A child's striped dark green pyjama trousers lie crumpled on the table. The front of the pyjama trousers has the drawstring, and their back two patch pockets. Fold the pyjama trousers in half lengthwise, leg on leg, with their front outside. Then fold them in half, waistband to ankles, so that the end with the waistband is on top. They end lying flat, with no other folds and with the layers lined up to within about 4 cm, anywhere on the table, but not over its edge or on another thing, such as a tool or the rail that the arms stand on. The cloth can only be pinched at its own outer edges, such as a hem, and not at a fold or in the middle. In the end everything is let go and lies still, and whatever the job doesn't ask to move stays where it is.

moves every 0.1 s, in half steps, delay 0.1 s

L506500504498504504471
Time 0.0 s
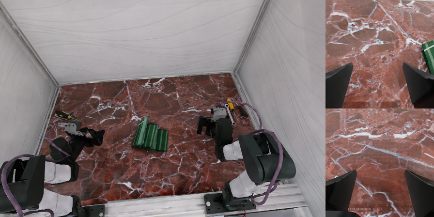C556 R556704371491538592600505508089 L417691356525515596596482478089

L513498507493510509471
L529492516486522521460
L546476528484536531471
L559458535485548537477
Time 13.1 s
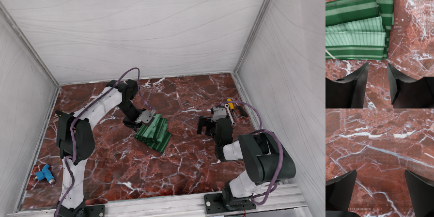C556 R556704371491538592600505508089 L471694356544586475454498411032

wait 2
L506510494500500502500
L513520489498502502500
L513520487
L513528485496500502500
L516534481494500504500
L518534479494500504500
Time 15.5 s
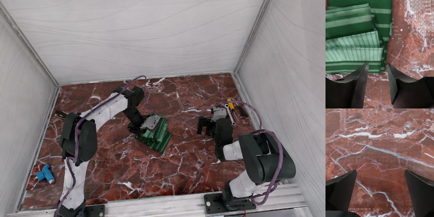C556 R556704371491538592600505508089 L475702352542586472453495412032

hold
hold
L498498500498500500468
L498498500498500500468
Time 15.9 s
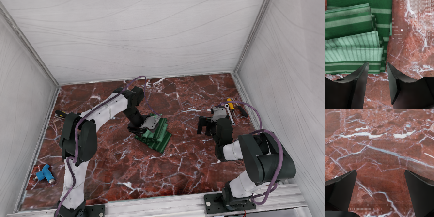C556 R556704371491538592600505508089 L475702352542586473454495412026

L498498500498500500480
L498498500498500502490
L498498502500500502490
L498498502500500502490
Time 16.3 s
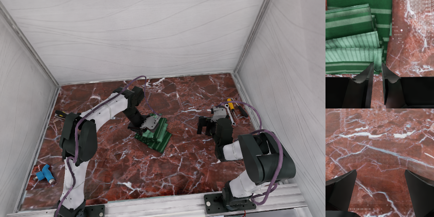C556 R556704371491538592600505508089 L475702352542586472454494412011

L498496502
L500496504
L500496504
L500496506
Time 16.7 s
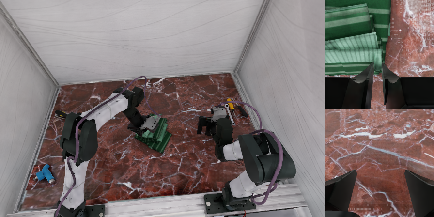C556 R556704371491538592600505508089 L474702352542586471454493412011

L500496504
L500498504
hold
hold
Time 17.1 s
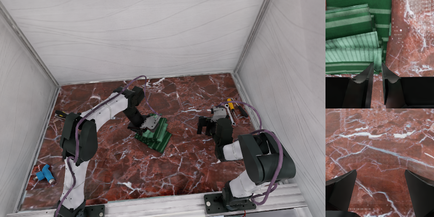C556 R556704371491538592600505508089 L475701352542586472454494412011

hold
hold
L498500500500500500514
L498500500500500500507
L498500500500500500506
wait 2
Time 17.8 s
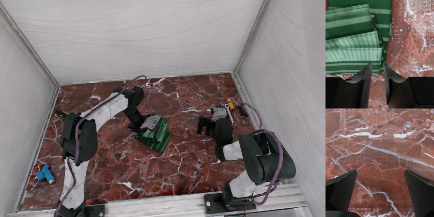C556 R556704371491538592600505508089 L475701352542586472454494412019

hold
hold
L500502500500500500512
L500502500500500500512
L500504498500500500509
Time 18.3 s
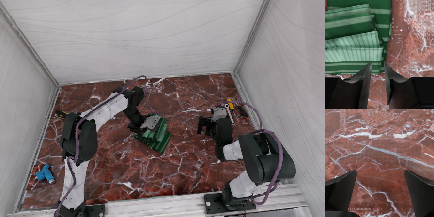C556 R556704371491538592600505508089 L475701352542586472454494412025

L502506498
L502506498
L500506498
L500506500
L500506500
L500506500
L500506500
L500506498
L500506498
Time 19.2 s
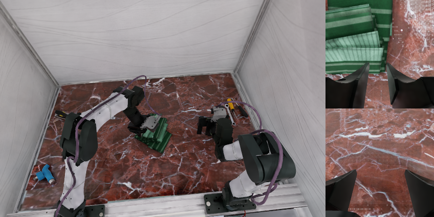C556 R556704371491538592600505508089 L475702353543586472454494412029

L500504498
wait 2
L500500498
L502500498
L502500498500500500471
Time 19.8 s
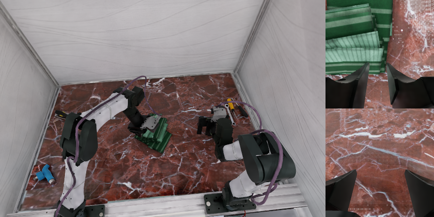C556 R556704371491538592600505508089 L475702352542586472454494412029

L502500498500502500471
L502500498500502500482
L502500498500502500489
L502500498500502500489
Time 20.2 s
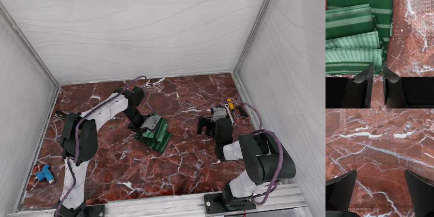C556 R556704371491538592600505508089 L475702352542586472454494412012

L502500498500502500489
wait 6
L500486500
L500470500
L499440508502492498490
L501414518506484494490
L500414520508484495490
L496402524509476491490
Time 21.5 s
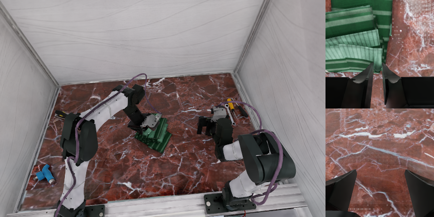C556 R556704371491538592600505508089 L475698353543586473455494411012

L492384527513470489490
L492380529515468487490
L491366533517464483490
L487362539520458479490
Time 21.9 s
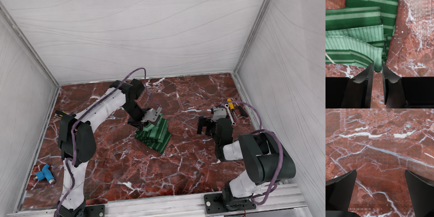C556 R556704371491538592600505508089 L476690355546586479463496407012

L487374537516460481490
L487372535516458477490
L489364535518458475490
L490372529516462475490
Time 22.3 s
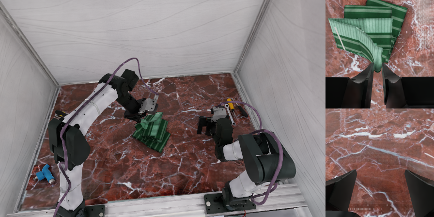C556 R556704371491538592600505508089 L474678359552585491481501402012

R500488502502500504460 L491360531520462472490
R498476504503498508460 L491352533523462468490
R498468504503498510465 L492362529520464470490
R495430508508496523482 L488346527523462466490
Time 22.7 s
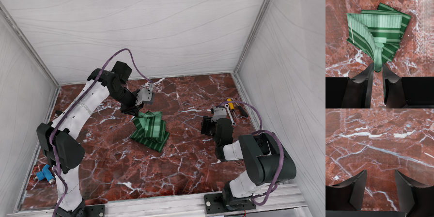C556 R556703371490537592599506508048 L472665361557582504498506400012

R491398507511494533486 L486334525525458462490
R489412509510494529493 L488358519523468468490
R484398505511492533500 L487346515525466464490
R478400494507488537500 L485338513525466462490
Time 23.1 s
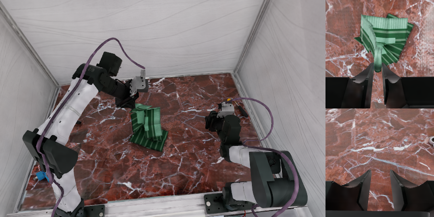C556 R556689372486528595598517510034 L470652363563576517514510401012

R480386478505486543500 L479326506523462458490
R485404487505488533500 L483348507525470462490
R479400480505486535500 L482340501525472460490
R477412464499482534500 L483338493525472458490
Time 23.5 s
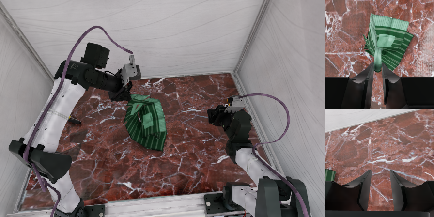C556 R555672370478518596594531516034 L467638363567568530530511405012

R478398448499482538500 L477328488526470456490
R481410460504486528500 L481352492525476462490
R474408450504484528500 L479340482527476460490
R471422441498480530500 L478334476527476458490
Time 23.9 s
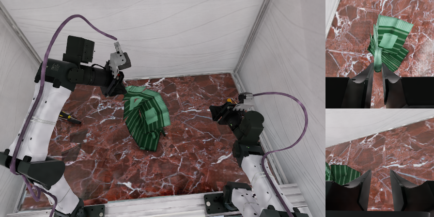C556 R554657363471509595588542523034 L465625361570559540543509410012

R478444450494484526500 L481358482525482464490
R477426440500484524500 L478346476529480462490
R471420434502482524500 L476340468529480460490
R473430434498482524500 L478348468529482462490
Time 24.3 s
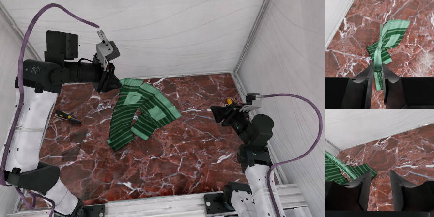C556 R551648355464504593581551529034 L463614358572550548553505415012

R479440440498486520500 L478354470529484464490
R481464462497488514500 L484380479528490472490
R485486483491490509500 L489404487526494480490
R491500493491494507500 L491422493523496484490
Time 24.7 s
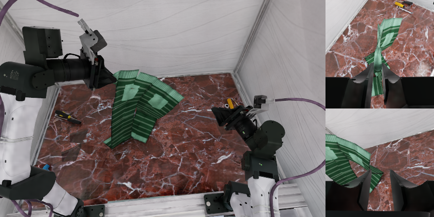C556 R550640348460499592577555534034 L461605355573543554558503419012

R496496498494496506500 L492428497523498486490
R498490498 L492430497523498488490
R498490500 L490432497525498488490
R498490500 L492436499523498490490
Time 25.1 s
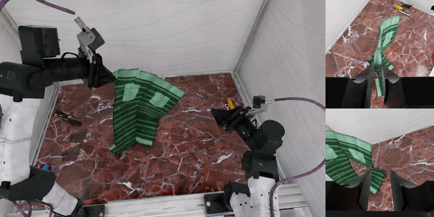C556 R549640347459500591575557533034 L461603355573540555559502419012

R498492500 L496452500519498491490
L500468498512500495490
L500484500508500499490
hold
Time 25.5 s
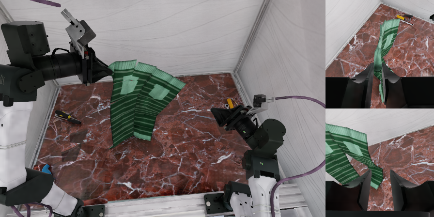C556 R549639347458501591574558534034 L460595354575531559560507420012

L500506504
L500508504
L500508504
L500508502
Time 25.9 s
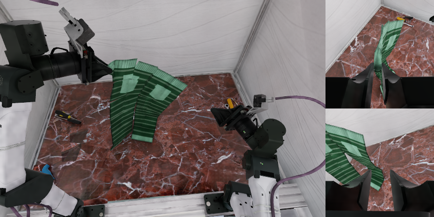C556 R549639347458501591574558534034 L460595354575531559560508420012

L500508502
L500508502
L500508502
L500508502
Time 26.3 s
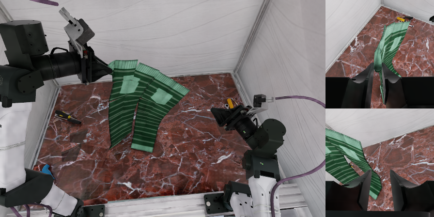C556 R549639347458501591574558534034 L460595354575531559560508420012

L500508502
L500508502
L500508502
L500508502
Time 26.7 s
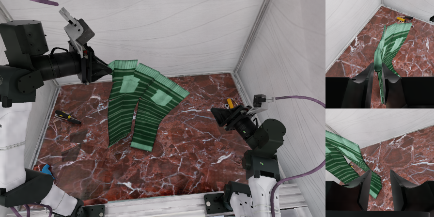C556 R549639347458501591574558534034 L460595354574531559560508420012

L500508502
L500508502
L500506502
L500504500
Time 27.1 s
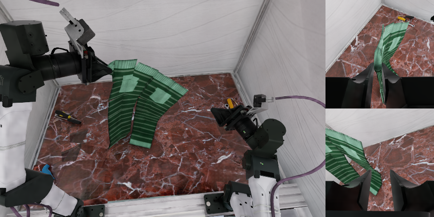C556 R549639347458501591574558534034 L460595355574531559560508421012

hold
hold
hold
hold
